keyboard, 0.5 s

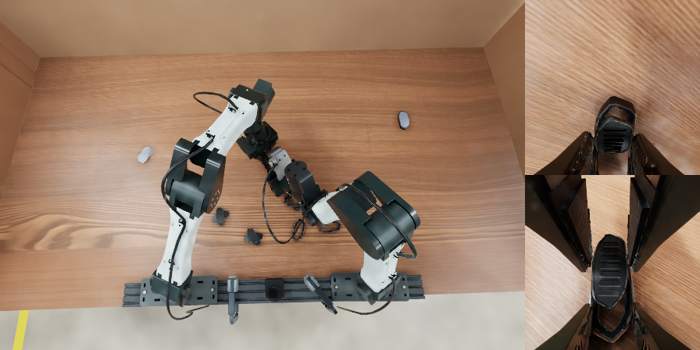R -5 889 328, -52 53 67, 79 1 61, 30. L -31 868 359, 17 97 -18, 79 -3 61, 22. Camera 903, -4 95 32, 100 4 0

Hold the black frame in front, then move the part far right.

R> x5 L> d8 f10 s5 k2 e1 j1 x4
